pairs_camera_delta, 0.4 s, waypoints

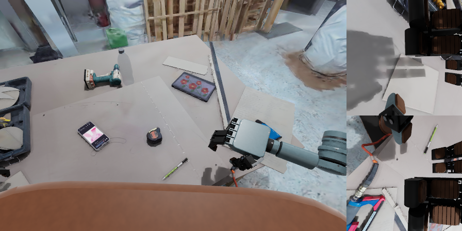R 187 134 593, -1 60 80, 62 63 -47, 58, tips -74 -68 112, -85 -135 118, -63 -149 116, -14 -81 61, 5 -92 52. L -634 267 560, -15 67 73, -12 -74 66, 97, tips -76 61 116, -97 171 112, -73 183 109, -12 82 61, 8 92 53. Base. Camera 687, 3 -61 -79

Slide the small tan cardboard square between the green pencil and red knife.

R: position x=+0 y=+0 z=+0 rotation rx=+0.0 ry=-0.1 rz=+0.0 grip=+2 thumb thumb_x=+0 thumb_y=+0 thumb_z=+0 index index_x=+0 index_y=+1 index_z=+0 middle middle_x=+0 middle_y=+1 middle_z=+0 ring ring_x=+0 ring_y=+0 ring_z=+1 little little_x=+0 little_y=+0 little_z=+1 | L: position x=-48 y=-9 z=+5 rotation rx=+0.6 ry=-1.0 rz=-0.7 grip=+3 thumb thumb_x=+0 thumb_y=+0 thumb_z=+0 index index_x=+0 index_y=-1 index_z=+0 middle middle_x=+0 middle_y=-1 middle_z=+0 little little_x=+0 little_y=+0 little_z=+0 | base forward=+0 left=+0 turn_left=+0.0
